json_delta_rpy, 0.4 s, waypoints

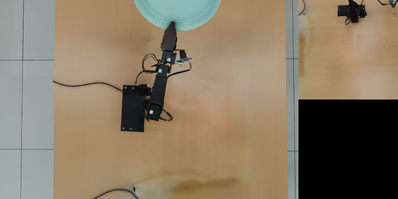R 187 -40 172, 97 -22 6, 4 -7 -100, 4. Camera 0 0 706, 2 3 -100, 0 -100 -3

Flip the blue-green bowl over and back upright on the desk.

{"arm": {"position": {"x": 6.7, "y": 20.4, "z": 8.9}, "rotation": {"roll": -3.9, "pitch": -3.4, "yaw": 5.8}, "grip": 0.00}}
